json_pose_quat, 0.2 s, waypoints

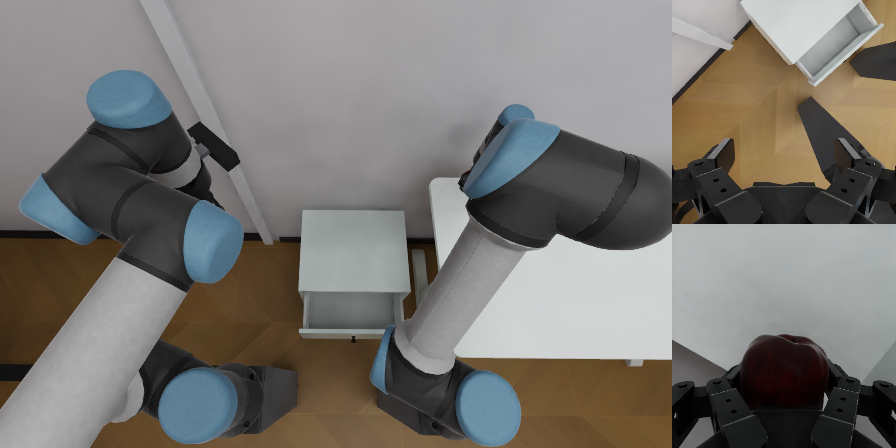R 599 -404 71, 0 0 -100, -54 84 0, 58. L 321 250 401, -2 -1 -100, -67 -74 2, 85. Camera 44 17 983, 41 0 -91, 1 -100 1
{"right": {"position": [0.599, -0.404, 0.071], "rotation": [0.001, 0.283, -0.959, -0.001], "gripper": 0.058}, "left": {"position": [0.321, 0.250, 0.401], "rotation": [0.008, 0.932, -0.361, -0.010], "gripper": 0.085}}

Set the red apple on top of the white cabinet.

{"right": {"position": [0.580, -0.362, 0.074], "rotation": [-0.001, 0.283, -0.959, -0.001], "gripper": 0.019}}
